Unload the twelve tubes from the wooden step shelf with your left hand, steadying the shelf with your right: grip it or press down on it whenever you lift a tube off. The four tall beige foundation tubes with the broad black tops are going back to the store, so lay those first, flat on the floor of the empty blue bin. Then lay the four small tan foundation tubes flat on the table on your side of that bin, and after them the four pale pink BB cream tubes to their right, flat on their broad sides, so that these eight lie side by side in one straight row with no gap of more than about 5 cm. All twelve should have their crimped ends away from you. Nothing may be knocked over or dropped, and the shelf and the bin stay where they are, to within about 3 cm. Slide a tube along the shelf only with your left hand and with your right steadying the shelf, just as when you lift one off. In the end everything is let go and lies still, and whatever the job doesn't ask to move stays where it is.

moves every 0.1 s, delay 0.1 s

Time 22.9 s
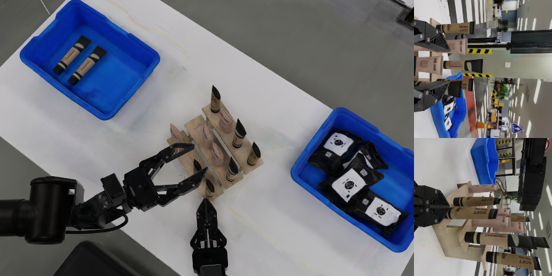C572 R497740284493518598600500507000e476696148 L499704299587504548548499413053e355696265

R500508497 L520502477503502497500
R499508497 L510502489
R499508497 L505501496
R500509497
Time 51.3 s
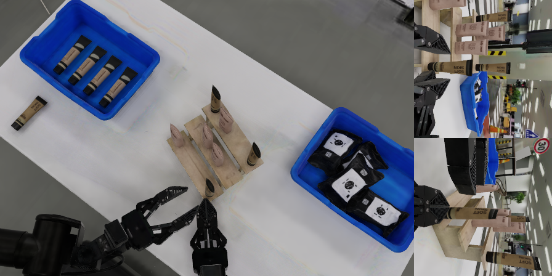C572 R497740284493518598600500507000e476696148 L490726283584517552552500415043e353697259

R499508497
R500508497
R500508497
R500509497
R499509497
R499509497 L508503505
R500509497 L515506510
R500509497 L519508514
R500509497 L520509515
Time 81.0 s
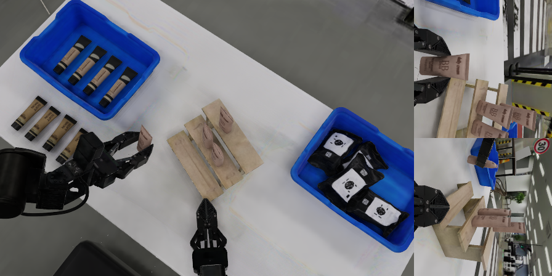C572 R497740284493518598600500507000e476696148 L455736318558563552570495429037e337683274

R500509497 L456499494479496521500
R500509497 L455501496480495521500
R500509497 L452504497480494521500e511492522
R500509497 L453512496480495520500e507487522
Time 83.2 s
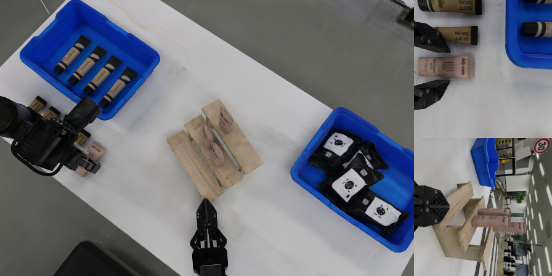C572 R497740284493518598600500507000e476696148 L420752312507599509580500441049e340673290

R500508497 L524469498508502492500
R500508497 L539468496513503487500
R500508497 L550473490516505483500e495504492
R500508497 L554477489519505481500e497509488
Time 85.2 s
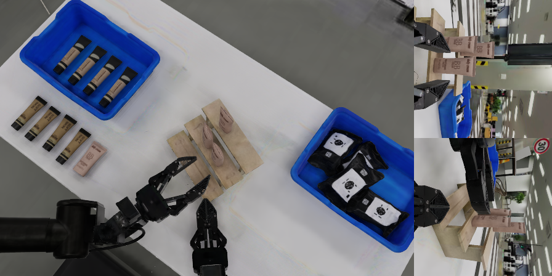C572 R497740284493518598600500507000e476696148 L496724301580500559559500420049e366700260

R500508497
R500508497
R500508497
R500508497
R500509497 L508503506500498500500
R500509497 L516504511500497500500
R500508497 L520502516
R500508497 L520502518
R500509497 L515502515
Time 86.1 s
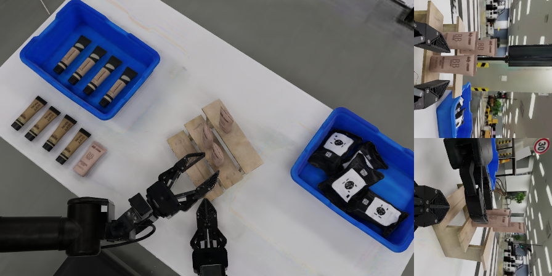C572 R497740284493518598600500507000e476696148 L503727306579500561561500421049e372700260

R499509497 L511501511
R500509497 L505501506500499500494
R500509497 L503499504500499500494e505497509
R500509497 L501499502500499500488e502497511
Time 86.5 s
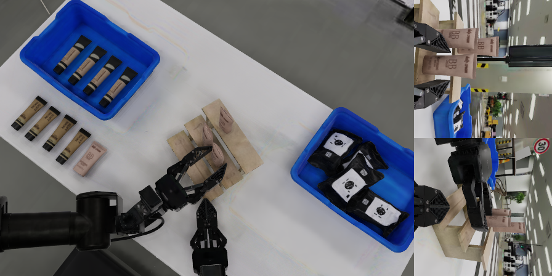C572 R497740284493518598600500507000e476696148 L506727309578500562562500422045e376700261

R500508497 L500498502501500500488
R500508497 L500499500500500499488
R499508497 L500499500499500499488
R500508497 L501491500499500500488
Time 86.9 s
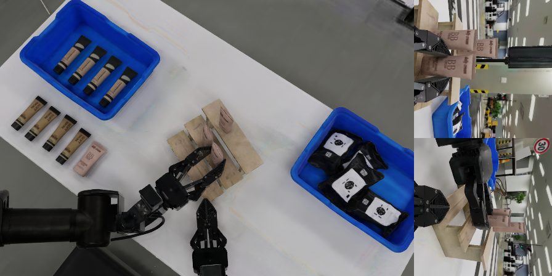C572 R497740284493518598600500507000e476696148 L506727310578500562562500422035e376699264

R500509497 L501482499500500500494
R500509497 L500484500500500499494e495497509
R500508497 L500492500500500499494e498498507
R500508497 L501497499500501500504
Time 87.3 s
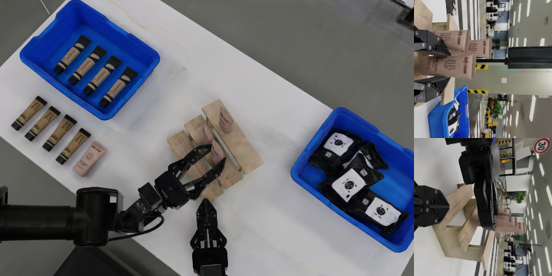C572 R497740284493518598600500507000e476696148 L506723310578500562562500422035e375699265

R500508497 L502497498
R499508497 L501497499
R499508497 L501498499
R500508497
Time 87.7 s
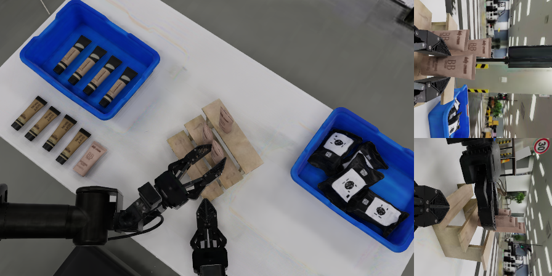C572 R497740284493518598600500507000e476696148 L506723309579500562562500421035e373698266

R500508497
R500509497
R500509497 L489500500497499503500
R500509497 L478501501493498506500
R499509497 L463503500487497512500
R500509497 L454504498482496516500
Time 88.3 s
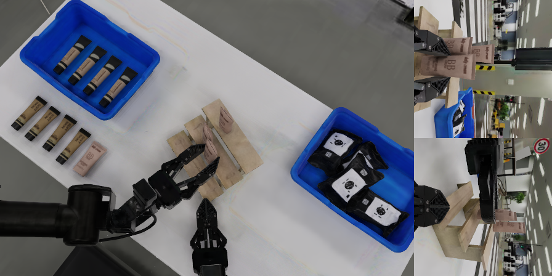C572 R497740284493518598600500507000e476696148 L498725310576516563564498424035e366696269

R500509497 L450502495479496518500
R500509497 L450504494478496520500
R500509497 L451504494479496520500
R500509497 L451505496479496520500
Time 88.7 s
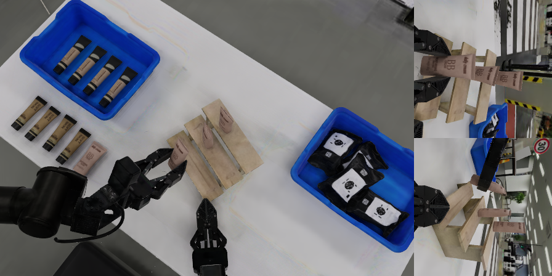C572 R497740284493518598600500507000e476696148 L477730307560557556570495429035e354691275

R499508497 L450509496479496520500
R500508497 L450509499480495520500e502496508
R500508497 L448513498480495520500e501494510
R500508497 L447516498480495520500
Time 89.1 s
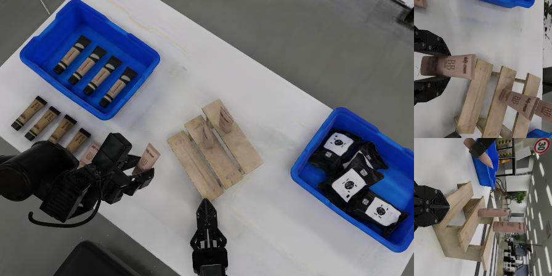C572 R497740284493518598600500507000e476696148 L456735302536587534575495435035e352688280

R500508497 L446521500482495519500
R500508497 L449524499483495517500
R500508497 L459525499488497513500e486478520
R500508497 L470524500492498509500e489480518
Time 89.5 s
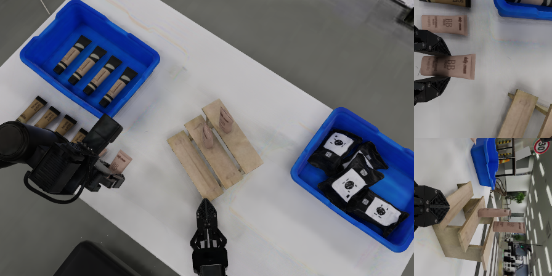C572 R497740284493518598600500507000e476696148 L436744301512598513580498440035e349683285

R500509497 L482521499495499506500
R499509497 L489519500498499504500
R500509497 L495515500499500502514e499492508
R500509497 L497512499499500501513e498489510
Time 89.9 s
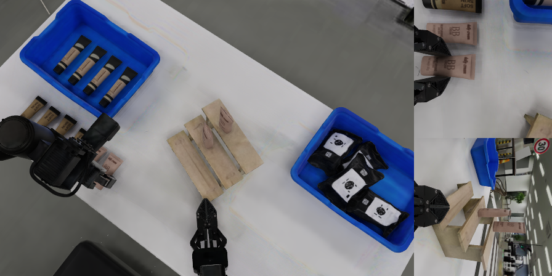C572 R497740284493518598600500507000e476696148 L432751300507599508580499441037e348679289

R500509497 L497506503500500501511
R500508497 L498503501
R500508497 L498501501
R500508497 L498501500
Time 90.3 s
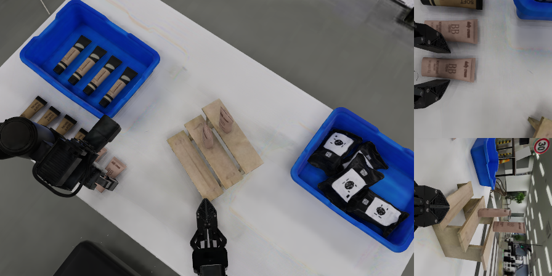C572 R497740284493518598600500507000e476696148 L431753301506599508581500441047e347677291

R499508497 L498501500
R499508497
R500509497
R500509497
R500509497
R500509497 L503488500502500499500
R500509497 L507475501504500497500
R499509497 L525464505511501491500
R499509497 L538462508518501486500e498495504
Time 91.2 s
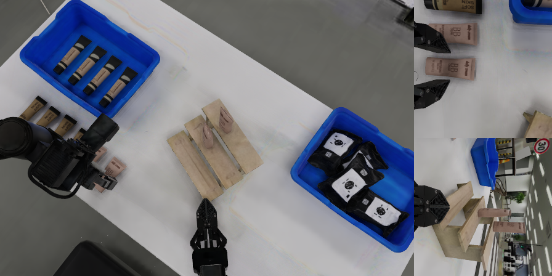C572 R497740284493518598600500507000e476696148 L435745303511598516581501441047e346676291

R500509497 L547467505522502481500e498501498
R500509497 L548472505525503480500
R500508497 L547478500524503479500
R500508497 L545481498524503479500
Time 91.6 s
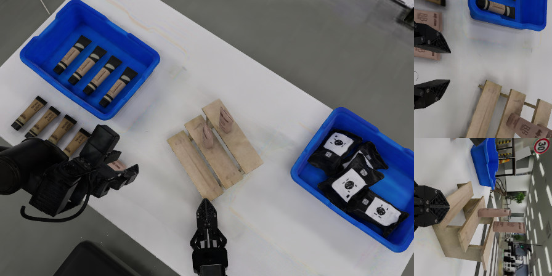C572 R497740284493518598600500507000e476696148 L454733308538579549579499439047e346679287

R500508497 L542484498524503480507
R500508497 L542486498524503480507
R500508497 L541490501525502480507
R500508497 L542493501525502480500
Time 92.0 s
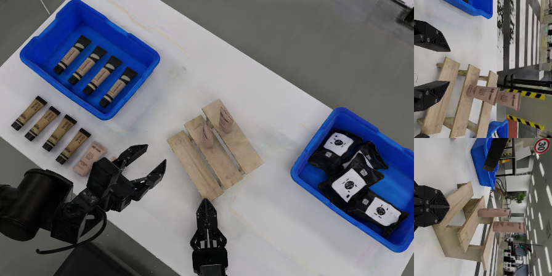C572 R497740284493518598600500507000e476696148 L473724310560539570577499436054e351688277

R500508497 L542498502521502483500
R500508497 L541500504519501486500
R500508497 L533499507514500489500e538516481
R500509497 L525502506509500493500e531511485
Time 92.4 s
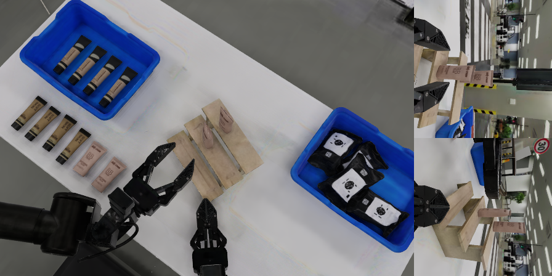C572 R497740284493518598600500507000e476696148 L489721310567504574574499433055e362696269

R499509497 L511502506505499497500
R500508497 L503500503
R500508497 L500497502
R500509497 L500497501
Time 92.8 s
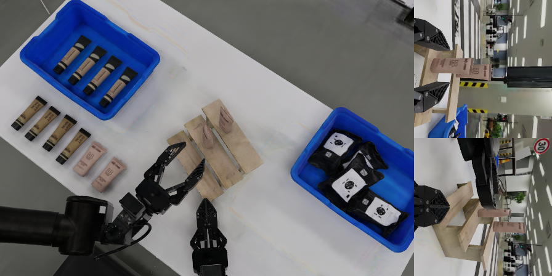C572 R497740284493518598600500507000e476696148 L492723311566500575575500434055e368698266

R500509497 L500497501
R500509497 L500497502
R500508497 L501498501
R500508497 L501498501
R500508497
R500508497
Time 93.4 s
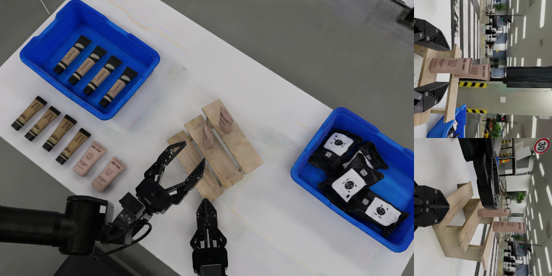C572 R497740284493518598600500507000e476696148 L492722311566500575575500434055e367697268

R500508497
R500509497 L501501505500509500500
R500509497 L502502511500519500500
R500508497 L503503518500521501500
R500508497 L508502519500520500500
R500508497 L512502518501511500500
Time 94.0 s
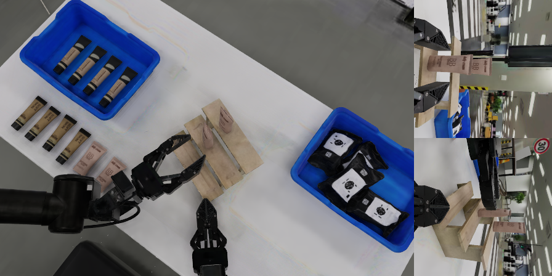C572 R497740284493518598600500507000e476696148 L495723315585500552552499415055e364694275

R500509497 L513505517501503501500
R500509497 L515504507
R500508497 L510503507
R500508497 L506502505500500500494
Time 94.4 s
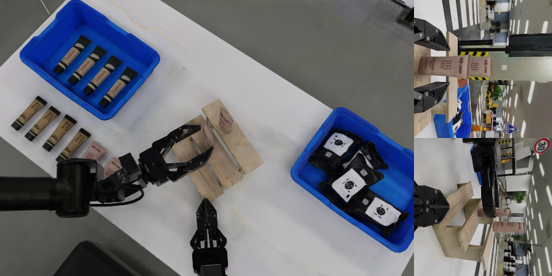C572 R497740284493518598600500507000e476696148 L500724320587500550550500413055e367693277

R500509497 L503501503500500500494
R499509497 L501501501500500500488
R500508497 L500500500500500500488
R500508497 L500500500500500500488
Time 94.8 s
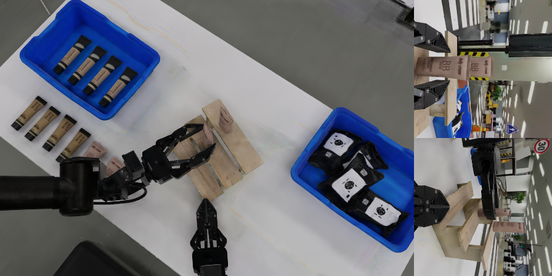C572 R497740284493518598600500507000e476696148 L501724321587500550550500413044e368693277

R500509497 L500500500500500500488
R500509497 L500491500500500500488
R500508497 L500483500500500500488
R499508497 L501484500500501499494
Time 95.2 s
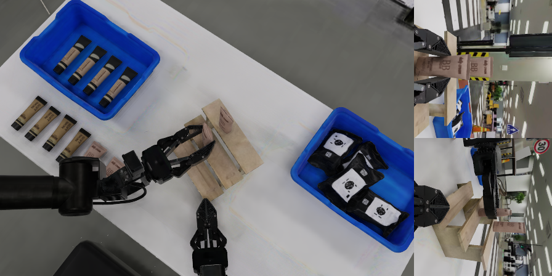C572 R497740284493518598600500507000e476696148 L500722321586501550550500414037e368693278

R500508497 L501492499500501499494
R500508497 L500499499500500500494
R500508497 L500500499500500500504
R500508497
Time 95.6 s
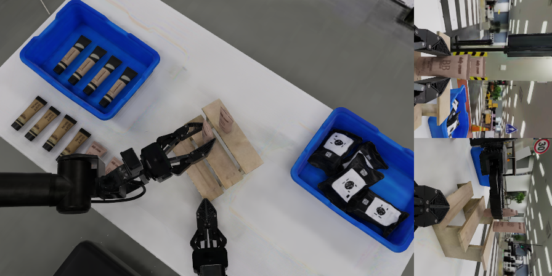C572 R497740284493518598600500507000e476696148 L501720321587500550550500413037e365692279

R500508497
R500508497
R500508497
R500508497 L491501495497499504500
R500509497 L482502491493498507500
R500509497 L471503484488496513500
R500509497 L465504479483495517500
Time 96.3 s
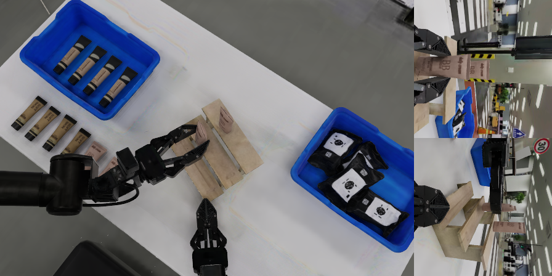C572 R497740284493518598600500507000e476696148 L493723319583516553554498416037e359688282

R500509497 L464502476481495519500
R500509497 L465504478480494521500
R500508497 L467506480480494522500
R500508497 L469505484480494521500
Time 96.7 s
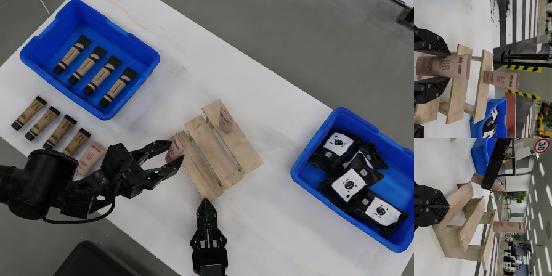C572 R497740284493518598600500507000e476696148 L477729309566557549564492423037e351682287

R500508497 L469508485480494521500e512499508
R500508497 L468510487481493522500e517502506
R500508497 L467513486481493522500
R499508497 L465517487481493522500
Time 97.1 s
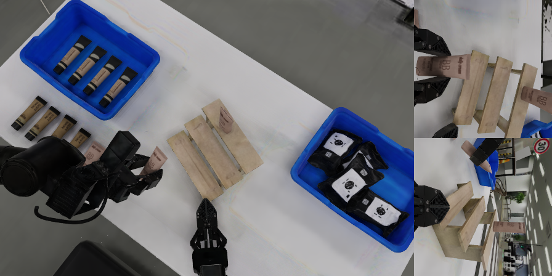C572 R497740284493518598600500507000e476696148 L462735301537587532573493432037e355681290

R499508497 L466522487482493520500
R500509497 L467526488484494518500
R500509497 L474527490488496513500e503489512
R500509497 L482526494492497509500e502487514
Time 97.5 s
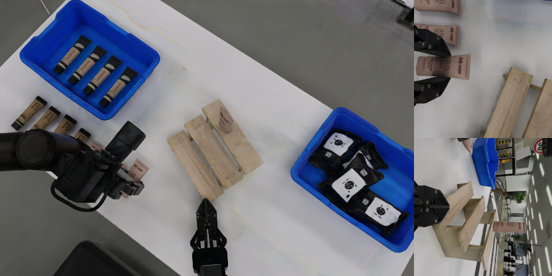C572 R497740284493518598600500507000e476696148 L450744295512599512580497440037e359680292

R500509497 L488521499497499506500
R500509497 L494518499498500503500
R500509497 L497514500499500502514
R500509497 L498511500500500501513e502492508
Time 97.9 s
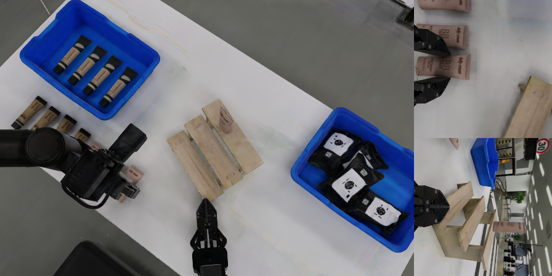C572 R497740284493518598600500507000e476696148 L446751295507599509581500441039e360678295

R500508497 L499506499500500500511e501491509
R500508497 L498501502
R500508497
R500508497
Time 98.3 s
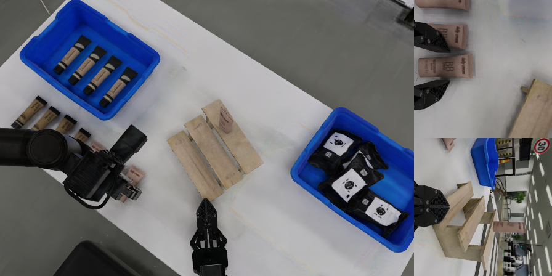C572 R497740284493518598600500507000e476696148 L446753295507599509581500441049e360676297

R500508497
R500508497
R500508497
R499508497
R500508497 L503486501501500499500
R500509497 L507473503503500498500
R500509497 L523460512511501490500
R500509497 L535455517518502485500e498488509
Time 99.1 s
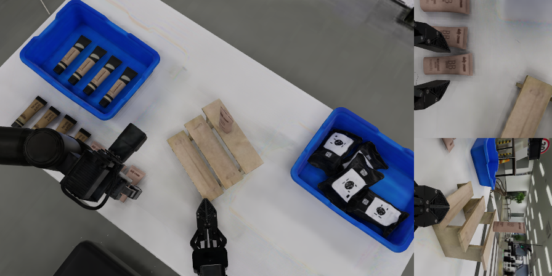C572 R497740284493518598600500507000e476696148 L450744297512598516580500440049e360675298

R500509497 L541458516521503481500e499492506
R500509497 L542463516524504480500
R500509497 L539470514524504480500
R500509497 L538474511524504479500
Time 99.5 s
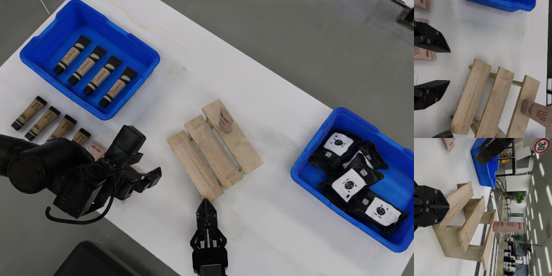C572 R497740284493518598600500507000e476696148 L468727306540579546577498437049e359675298

R500509497 L536477511524504479505
R500509497 L535480509523504479505
R500508497 L536484512524503480505
R500508497 L537489514524503481500
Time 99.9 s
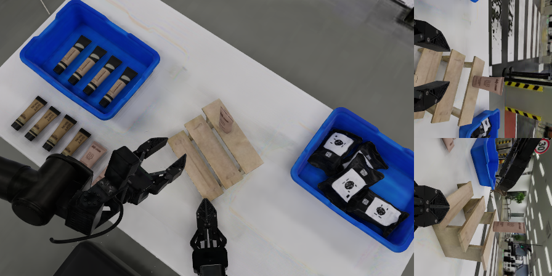C572 R497740284493518598600500507000e476696148 L485715312564539566573497431054e362681292

R499508497 L537495515521503483500
R500508497 L535499517519502485500e529523477
R500508497 L528502515514500489500e528519480
R500509497 L519507513509499494500
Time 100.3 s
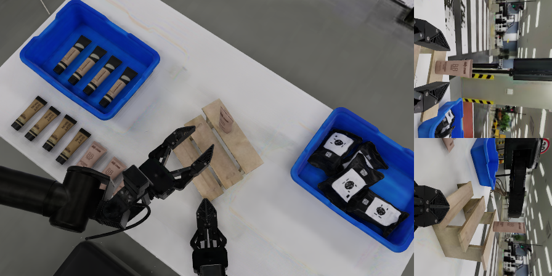C572 R497740284493518598600500507000e476696148 L500711317572504569569499428055e370688286

R500509497 L509504509504499497500
R500509497 L502503505
R500509497 L499501502
R500509497
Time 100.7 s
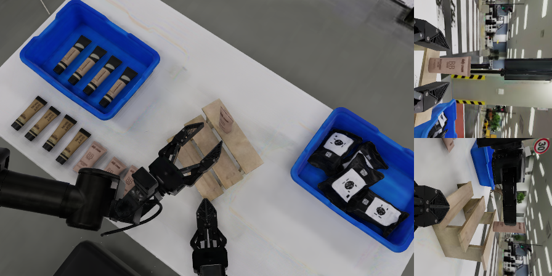C572 R497740284493518598600500507000e476696148 L502712319572500570570499428055e375690283

R500509497
R500509497
R500509497
R500508497
R500508497
R500508497
R500508497
R500508497 L507502507
R500508497 L513504514
R500509497 L518503519
R500509497 L518503520
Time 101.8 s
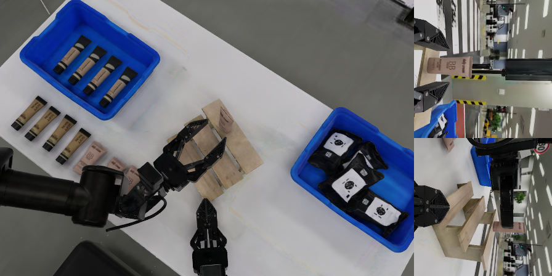C572 R497740284493518598600500507000e476696148 L506714323572500570570499428055e378690282

R500508497 L514502515
R500508497 L510501511
R500509497 L506500506501500500494
R500509497 L503499504501500500494
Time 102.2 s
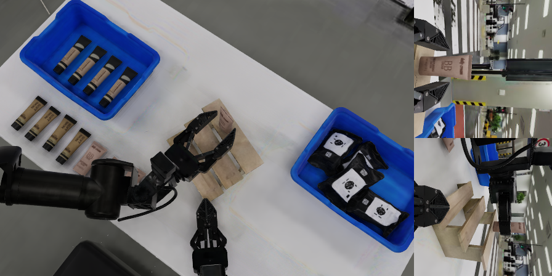C572 R497740284493518598600500507000e476696148 L510715327572500570570499428054e383690282

R500509497 L502498502500500500488
R500508497 L502497500500500500488
R500508497 L502497499500501500488
R500508497 L502497499500501500488
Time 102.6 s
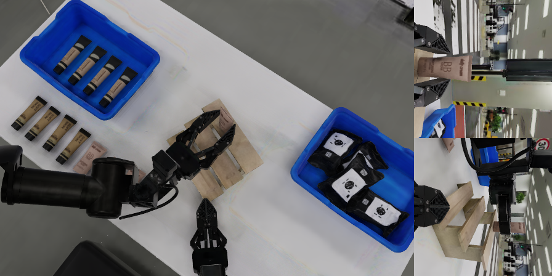C572 R497740284493518598600500507000e476696148 L511715328572500570570500428039e384690283

R500509497 L501489500501500500488
R499509497 L501481500501500500488
R500508497 L501484499500501499494
R500508497 L501492499500500499494
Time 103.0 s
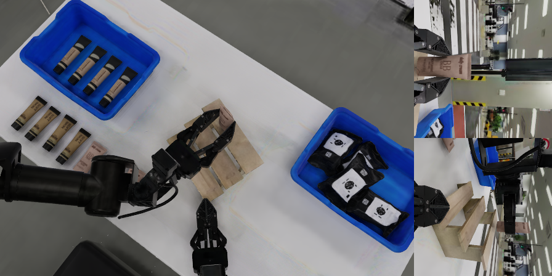C572 R497740284493518598600500507000e476696148 L511710328572500570570500428037e383689284

R500508497 L501499499500500500494
R500509497 L501499499500500500504
R500509497
R499509497
R500508497
R500508497
R500509497 L491501494496500503500
R500509497 L482502489492499506500
